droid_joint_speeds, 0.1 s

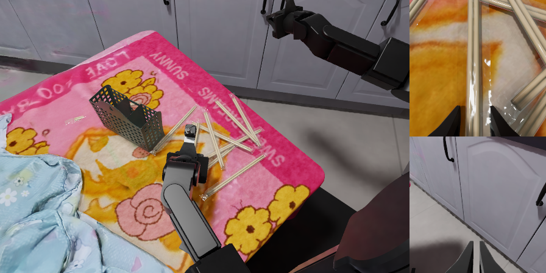R joints -14 33 14 -94 -30 -31 31, 526 -397 153, 89 -27 -36, -28 -96 0, 5. L joints 14 -18 -20 86 23 -40 -54, 420 93 13, 36 -54 -76, -84 -54 -1, 24. Camera 114 388 739, 38 -43 -82, -75 -66 0

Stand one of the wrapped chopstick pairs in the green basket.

[0.00, 0.00, 0.00, 0.00, 0.00, 0.00, 0.00, 0.95, 0.02, -0.02, 0.00, -0.03, 0.01, -0.08, 0.08, 0.84]
